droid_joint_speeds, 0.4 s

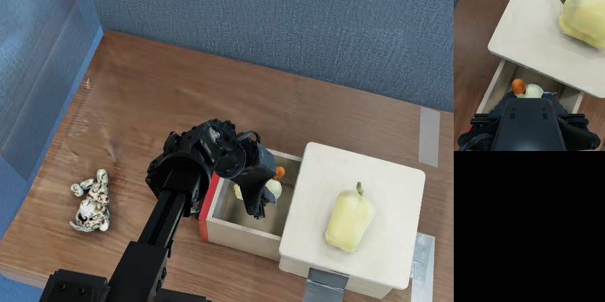R joints 9 14 21 -38 48 97, 346 -23 100, 23 -41 -88, -89 -45 -2, 27. Camera 67 -74 776, 41 14 -90, 33 -94 0

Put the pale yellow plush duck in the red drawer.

[0.01, 0.13, 0.05, -0.12, -0.14, 0.18, 1.00]
